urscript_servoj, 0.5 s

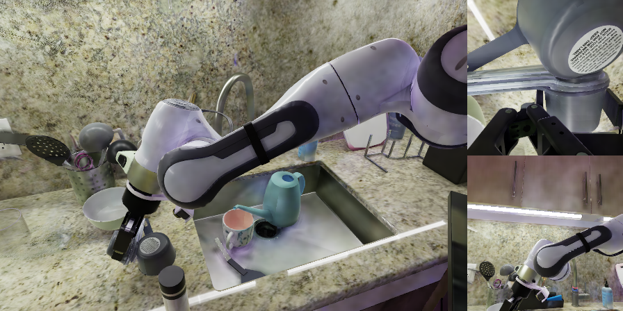R joints -19 73 45 -67 -33 145 -17, 812 192 91, 27 38 -88, -56 81 18, 62. Camera 377 427 592, 45 -72 -53, -84 -54 0
servoj([-0.3362, 1.2754, 0.7794, -1.1726, -0.5702, 2.5330, -0.3012])
rq_move(74)

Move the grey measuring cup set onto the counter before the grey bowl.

servoj([-0.3118, 1.3333, 0.8033, -1.0879, -0.5424, 2.4894, -0.3551])
rq_move(193)
